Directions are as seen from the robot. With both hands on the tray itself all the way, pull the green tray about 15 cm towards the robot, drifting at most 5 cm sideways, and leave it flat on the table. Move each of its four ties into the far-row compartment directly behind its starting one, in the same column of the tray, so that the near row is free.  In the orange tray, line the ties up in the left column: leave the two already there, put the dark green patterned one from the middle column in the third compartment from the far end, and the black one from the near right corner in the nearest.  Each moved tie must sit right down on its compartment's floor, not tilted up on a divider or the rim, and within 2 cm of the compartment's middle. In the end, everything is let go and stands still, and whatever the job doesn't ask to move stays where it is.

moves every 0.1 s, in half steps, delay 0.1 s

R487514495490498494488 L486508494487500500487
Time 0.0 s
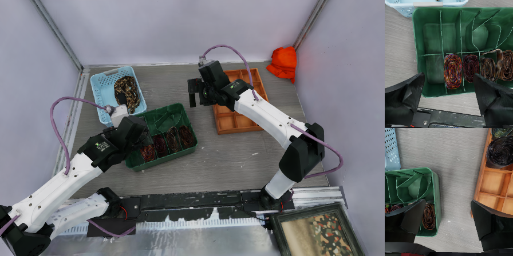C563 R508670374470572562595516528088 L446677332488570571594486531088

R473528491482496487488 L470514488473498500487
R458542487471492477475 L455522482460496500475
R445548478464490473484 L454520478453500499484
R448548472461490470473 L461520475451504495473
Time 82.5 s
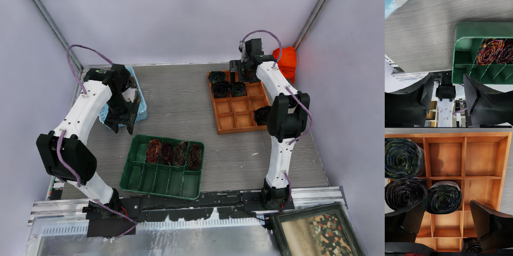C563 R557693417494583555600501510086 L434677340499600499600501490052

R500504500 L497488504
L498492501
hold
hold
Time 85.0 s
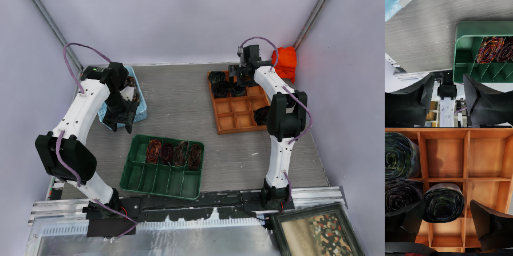C563 R557701418494583556600501510086 L433675340500600500599500489052

R497520495
R499516494
R498510496
hold
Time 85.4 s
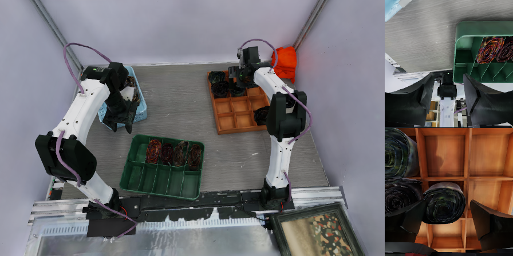C563 R557703417494583555600501510086 L433675340500600500599500489052

hold
hold
hold
R500498500500498500460
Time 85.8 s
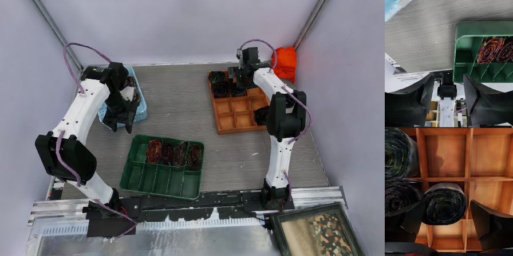C563 R557703417493583555599501510086 L433675340500600500599500489052

R500498500500498500460
R500498500500498500470
R502498499500498500486
R500498500500498500486
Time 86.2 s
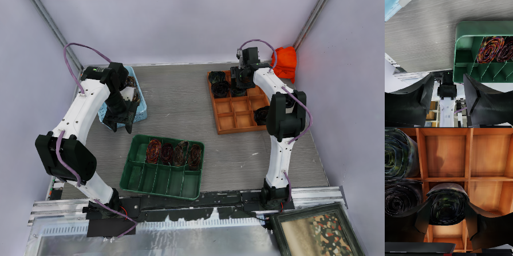C563 R557703417493583555599501510061 L433676340500600499599500489052

R502498499500498500486
R501482497
R502464495
R501432493
R503400492
R496378488
R492374479
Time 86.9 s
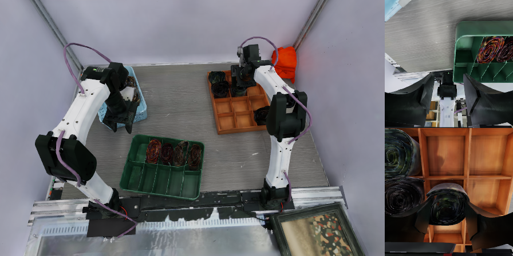C563 R557698417494584554599501510061 L433676340500600499599500489052

R472402453
R453420432
R452432435
R447446430
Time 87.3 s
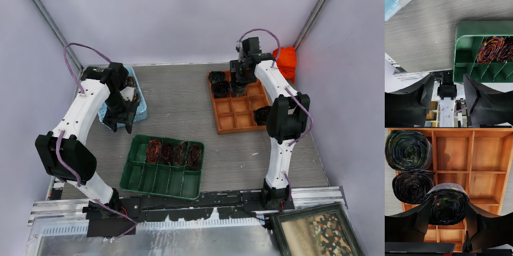C563 R552690412492585553599501513061 L433676340500600499599500489052

R452456435505506502490
R456468435504510500490
R464464455507510501490
R469464469513510503490
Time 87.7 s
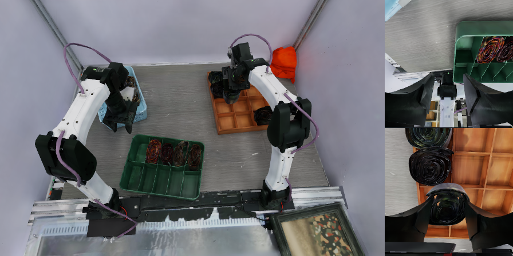C563 R542689400492586550599501515061 L433676340500600499599500489052

R478470478513510503490
R484478477513510503490
R484476481513508503490
R489470492514508502490
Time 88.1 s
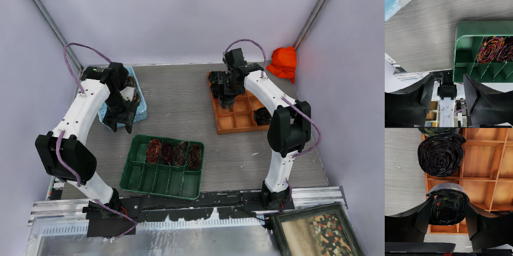C563 R538691395492587549599501514061 L433676340500600499599500489052

R494470501514508502490
R499472507514508502490
R503478505513508503490
R502480504513506503490
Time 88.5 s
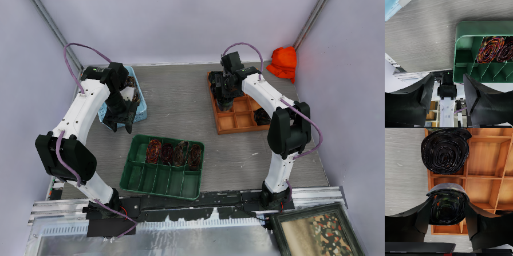C563 R537692394493586550599501513061 L433676340500600499599500489052

R499480503513506503490
R497478504513506503490
R499470507513506503490
R500464509513506503490
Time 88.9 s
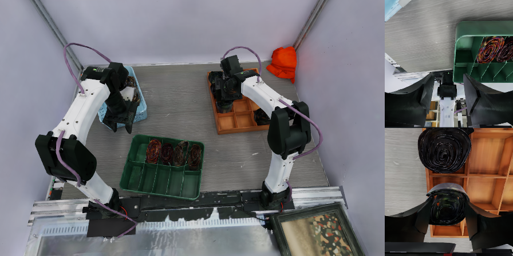C563 R537695393493586550599501513061 L433676340500600499599500489052

R502462508513506503490
R501464506513504503490
R503464505512504501490
R503464505512504501490
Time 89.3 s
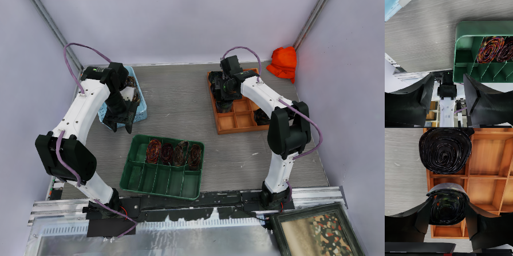C563 R537695393493586551599501513061 L433676340500600499599500489052

R503464505510504502490
R500474504508504503490
R500490504
R501502502
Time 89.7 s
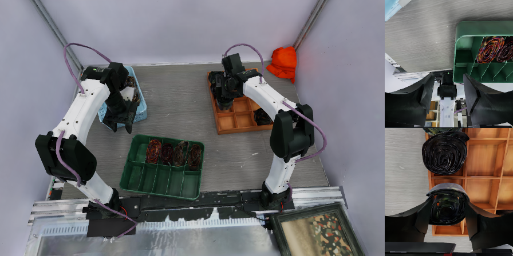C563 R537690394493583555599501511061 L433676340500600499599500489052

R500508500
R500508500
R499508498
R500508500
R499508498
R499508498
R500508500
R500508500
R500508500
R499508498
R499506498
R500506500
R500506500
R500506500
R500504500
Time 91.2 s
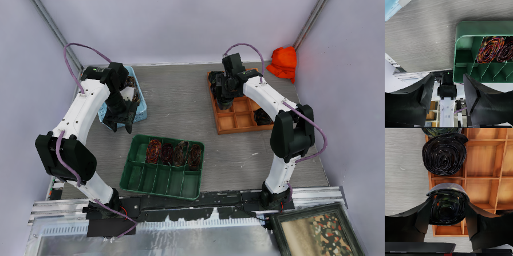C563 R537690394493583556599502510061 L433676340500600499599500489052

hold
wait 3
R500510500
R502520499
R502532499
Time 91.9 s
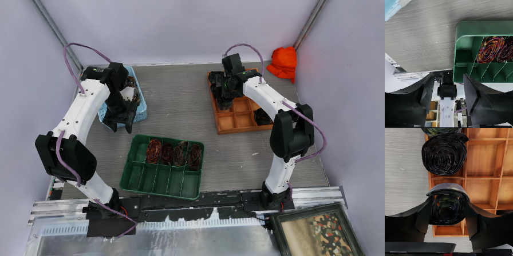C563 R537691394493583555599501510060 L433676340500600499599500489052

R501538502
R500538504
R499532507
R499526507
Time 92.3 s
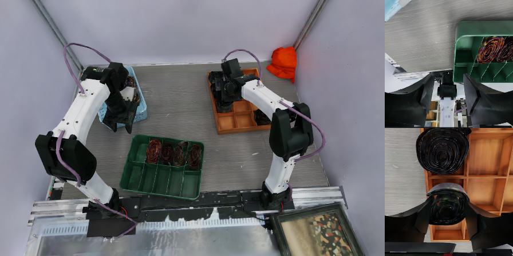C563 R537698393494584554599501510060 L433676340500600499599500489052

R498514510
R497512508
R499512507
R500516504
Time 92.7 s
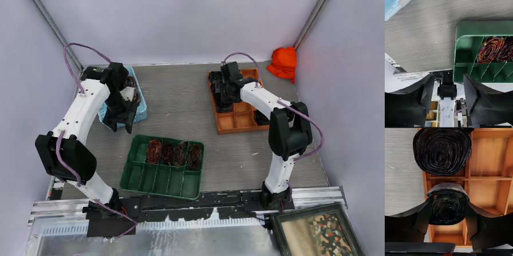C563 R537700394493583555599501510060 L433676340500600499599500489052

R502518504
R502518504
R502512504
R500506504
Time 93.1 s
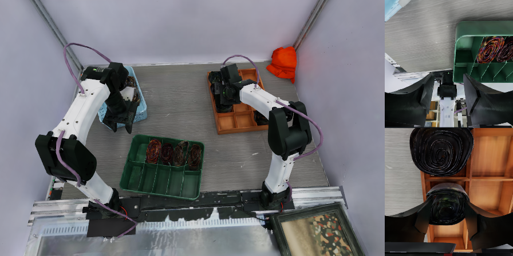C563 R537703393493584555599501510060 L433676340500600499599500489052

R500500504502498499528
R502500504500498500528
R501500502500498500524
hold
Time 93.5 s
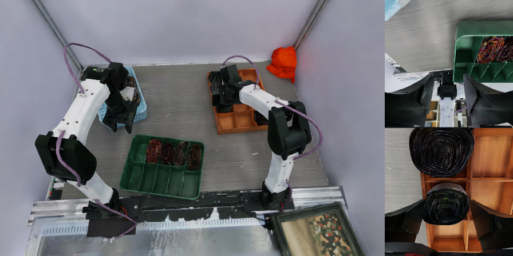C563 R537703394493583555599501510087 L433676340500600499599500489052

hold
hold
hold
hold
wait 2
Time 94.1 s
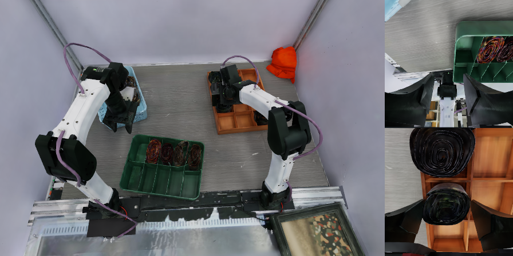C563 R537703394493583555599502511087 L433676340500600499599500489052

hold
R500478500
R500458500
R504428500
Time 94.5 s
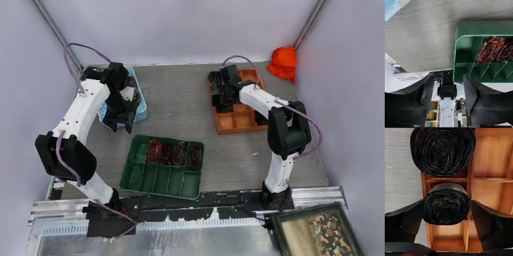C563 R537703393493584554599501511087 L433676340500600499599500489052

R506400499
R531408487490502498500
R555424471480502496500
R583448456469502495500
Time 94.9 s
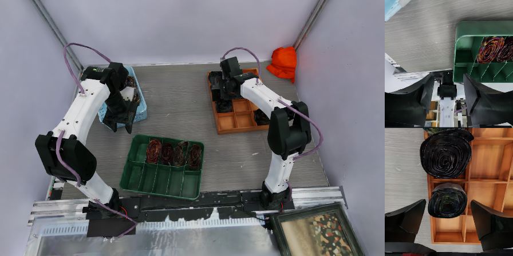C563 R537695395492584553599501512087 L433676340500600499599500489052

R603468447464502495500
R599478444462500495500
R593486440460498495500
R587488441460496495500
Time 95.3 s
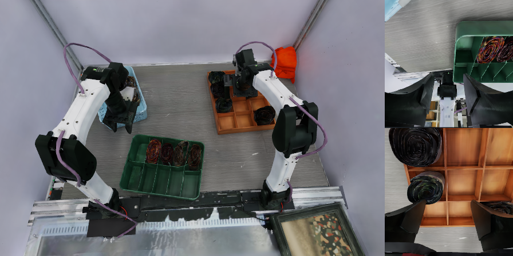C563 R553690391496592540600500509087 L433676340500600499599500489052

R583496443461496497500
R588504439455496495500
R589504436454496496500
R585498438456496497500
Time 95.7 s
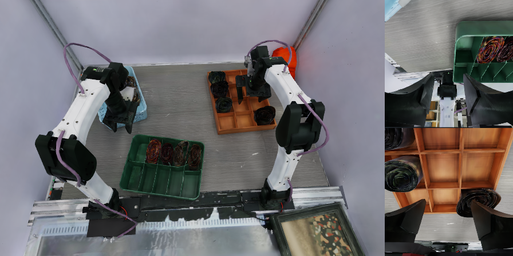C563 R564691387498596526600500509087 L433676340500600499599500489052

R577500439459496498500
R565500441461496497500
R550500448465496497500
R540500454469496500500
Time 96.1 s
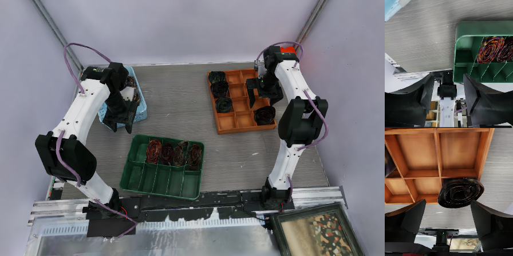C563 R576692382499599511600500509087 L433676340500600499599500489052

R531496458475498499500
R525498465481498498500
R517500471487500500500
R513504476489500501500
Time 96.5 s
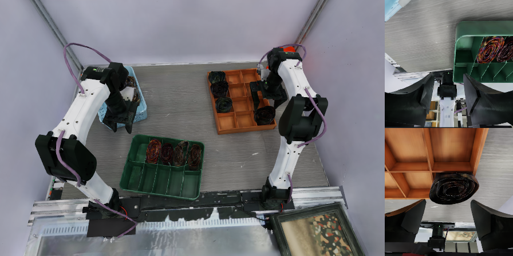C563 R580694380499600502599500511087 L433676340500600499599500489052

R513510476489500501500
R514516475488502499500
R512520474489502501500
R509514478491502500500
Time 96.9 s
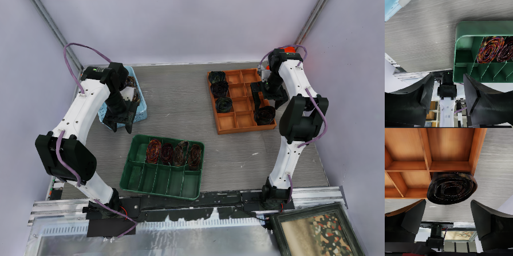C563 R582695379499600501599501511087 L433676340500600499599500489052

R508508480493502499500
R507502483493502499500
R506500481493502499500
R505500479493502499500
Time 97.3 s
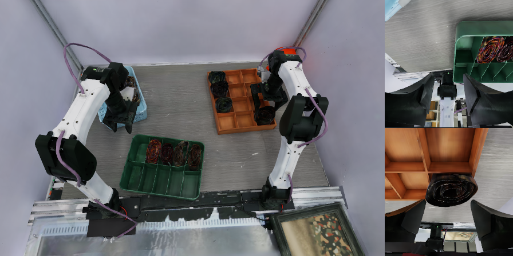C563 R582696379499600501599501511087 L433676340500600499599500489052

R505500479491502500500
R505498479493502499500
R504496485
R503496487
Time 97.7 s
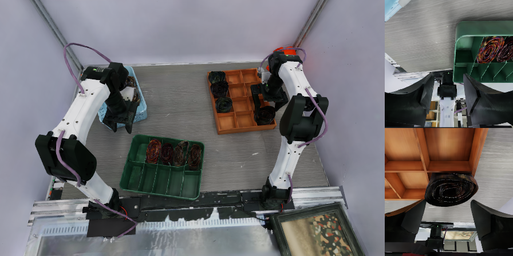C563 R582697378499600500599501510087 L433676340500600499599500489052

R500496491
R499496494
R501496497
R500496500
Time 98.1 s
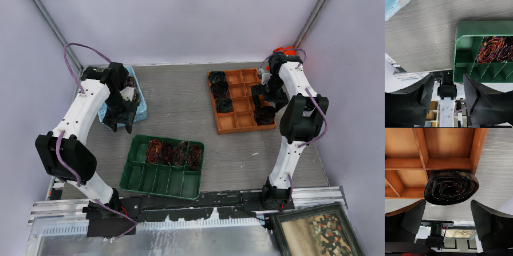C563 R582697377499600498599501510087 L433676340500600499599500489052

R500496500
R501496502
R501496502
R499496503
R499496503
R501496502
R501496502
R501496502
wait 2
R500496500
hold
R502506499
R505514497
R505528497
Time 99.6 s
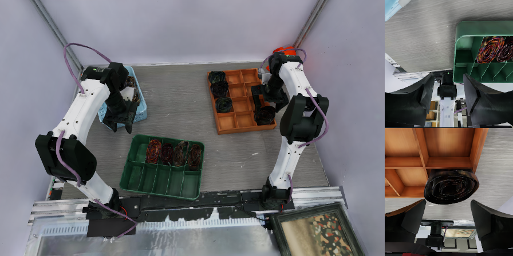C563 R582697376499600497599501510087 L433676340500600499599500489052

R504534503
R504534509
R504528512
R502524513
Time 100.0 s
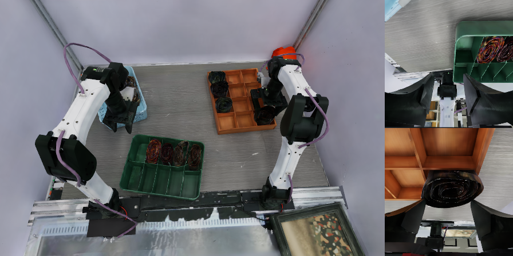C563 R583700374499600496599501510087 L433676340500600499599500489052

R504524512
R503526510
R503526510
R503522510
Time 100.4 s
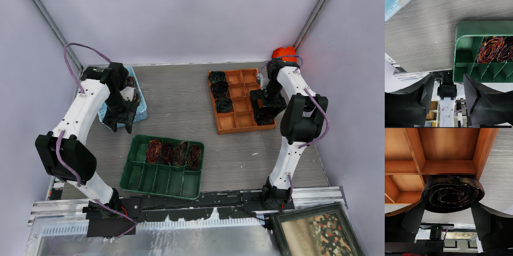C563 R583703375499600497599501510087 L433676340500600499599500489052

R503516510
R503512510
R504512507
R503512505
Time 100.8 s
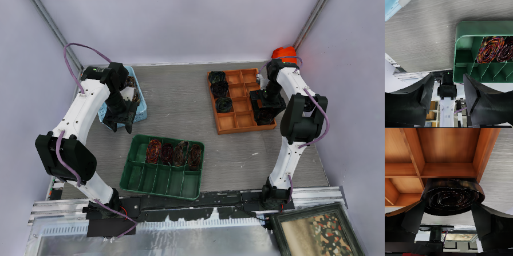C563 R583704375499600498599501510087 L433676340500600499599500489052

R503512505
R502510504
R501510502
R500508500
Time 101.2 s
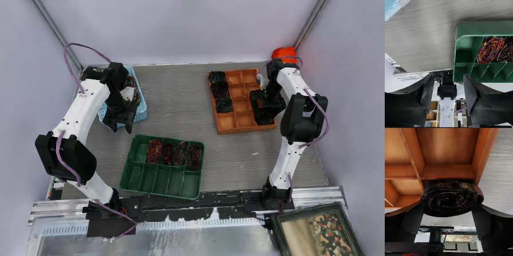C563 R583704376499600499600501510087 L433676340500600499599500489052

R500508500
R499506498
R499506498
R499506498
R499506498
R499506498
R499506498
R499504498
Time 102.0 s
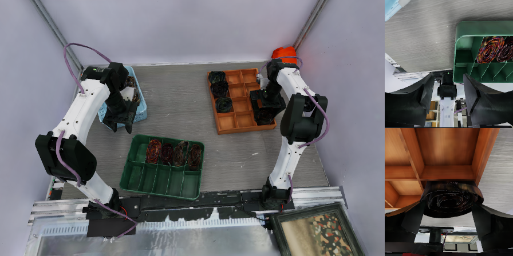C563 R583705376499600499600501510087 L433676340500600499599500489052

hold
hold
hold
R500500500501500502466
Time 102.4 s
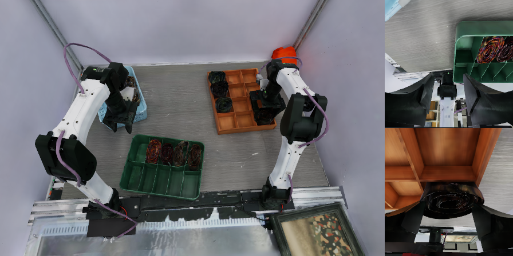C563 R583705376499600498599501510087 L433676340500600499599500489052

R500500500501500502466
R500500500501500502475
R500500500501500502487
R500500500501502502487
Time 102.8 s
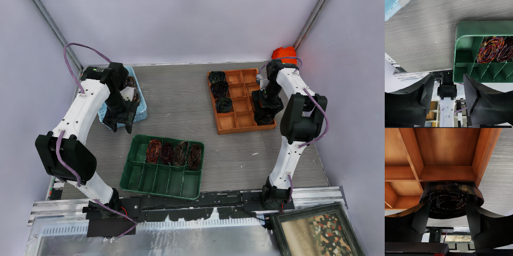C563 R583705376499600498599501510067 L433676340500600499599500489052

R500498500501500502487
R499482498
R500464496
R499430494
R501398493
R491378495
R480378492
R450406480
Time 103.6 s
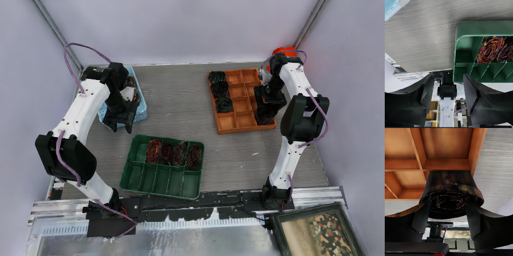C563 R583696377499600499599501510067 L433676340500600499599500489052

R422432478
R412452476
R400458483
R402458486504506500490
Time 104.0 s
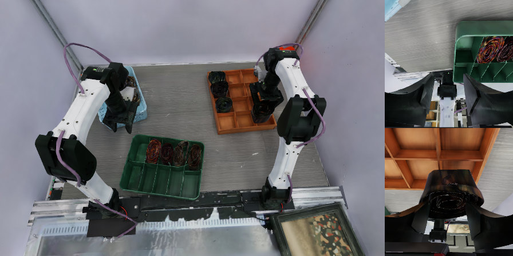C563 R575691375499600496599501513067 L433676340500600499599500489052

R401460489507510501490
R420460493509510500490
R419460493509510500490
R415460495509510500490
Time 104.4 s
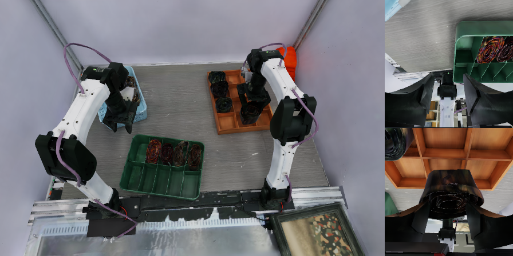C563 R562690373500600495599501513067 L433676340500600499599500489052

R406460495509508500490
R417466494507506501490
R427484492503506501490
R441498494500508500490
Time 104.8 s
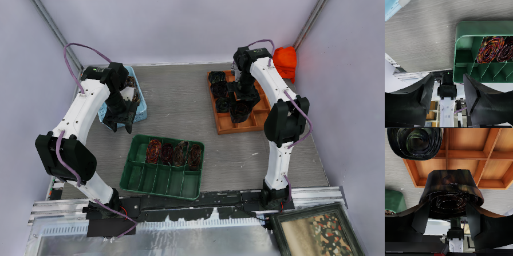C563 R549687373499600499599501514067 L433676340500600499599500489052

R445504494500508500490
R450504498502508499490
R456496497503506501490
R466500499503506501490
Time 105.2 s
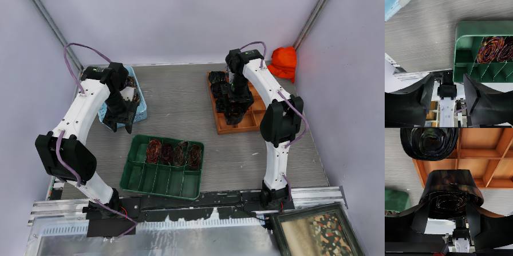C563 R545689371500600496599501512067 L433676340500600499599500489052

R477506503503506501490
R479512504503506501490
R479516502
R479520499
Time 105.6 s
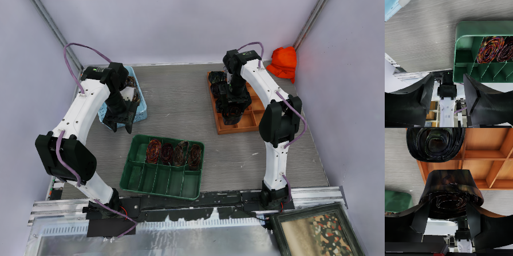C563 R543690371500600497599501511067 L433676340500600499599500489052

R478518500
R478514500
R479506499
R481502498
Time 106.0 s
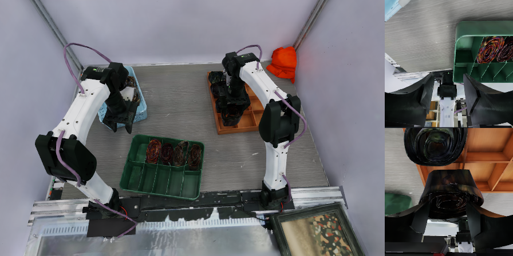C563 R543692372500600497599501510067 L433676340500600499599500489052

R483502497
R483500497
R483500497
R485500496
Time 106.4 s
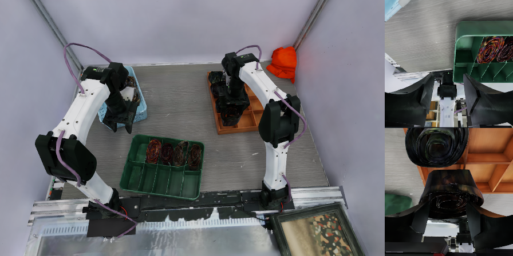C563 R542693372499600497600501510067 L433676340500600499599500489052

R488498499
R496498502
hold
R502498504
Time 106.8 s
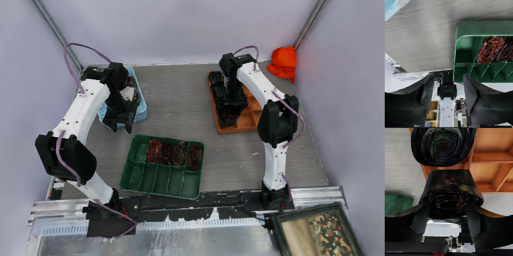C563 R540693371500600497600501509067 L433676340500600499599500489052

R502496504
R502494504
R502494504
R502494504
R501496502
hold
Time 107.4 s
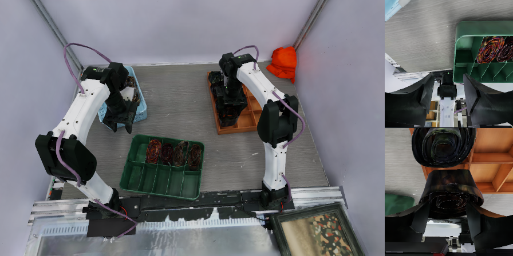C563 R540693371499600498600501509067 L433676340500600499599500489052

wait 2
R502508499
R501516497
R501528497
R500540496
R500546496
R500542500
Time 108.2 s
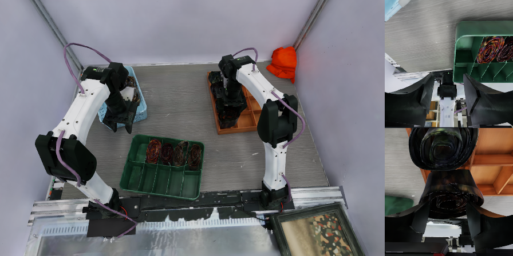C563 R540696371500600497600501509067 L433676340500600499599500489052

R499536503
R501526502
R500524500
R502524499
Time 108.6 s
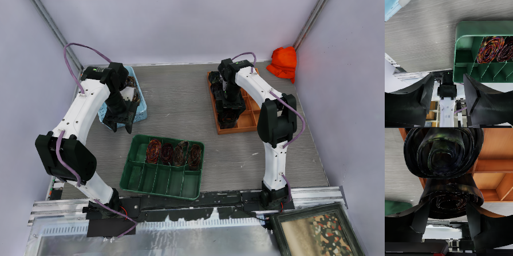C563 R540700371499600497600501509067 L433676340500600499599500489052

R501526497
R503528496
R503528496
R503524496
